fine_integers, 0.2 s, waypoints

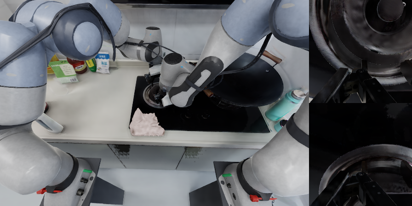R 403 -41 11, 13 5 -99, -38 93 -1, 52. L 539 11 13, -13 -5 -99, -37 93 0, 52. Camera -102 -3 687, 59 3 -81, 3 -100 -1
40348,-4103,1124,-5748,29499,317,5226,53924,1079,1336,5699,-29437,413,5212

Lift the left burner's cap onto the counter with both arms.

41208,-3859,3059,-5722,29463,400,5224,52956,840,3211,5630,-29413,391,5244
